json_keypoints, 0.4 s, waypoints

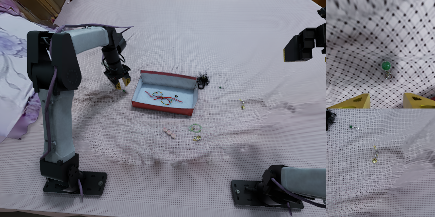R 275 -356 314, 50 -1 -86, 0 -100 1, 94. L 423 235 48, -7 -5 -100, 69 -73 -2, 27. Camera -69 -5 548, 59 6 -81, 6 -100 -3
{"right": {"points": [215.0, -354.6, 417.4, 275.4, -298.7, 313.0, 275.4, -413.0, 314.4]}, "left": {"points": [432.0, 240.8, 168.0, 439.3, 218.2, 48.0, 406.9, 252.4, 48.9]}}

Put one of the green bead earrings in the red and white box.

{"right": {"points": [214.9, -354.6, 417.4, 275.3, -298.6, 313.0, 275.3, -413.0, 314.4]}, "left": {"points": [436.8, 245.6, 143.0, 445.4, 222.6, 23.2, 412.9, 256.9, 23.6]}}
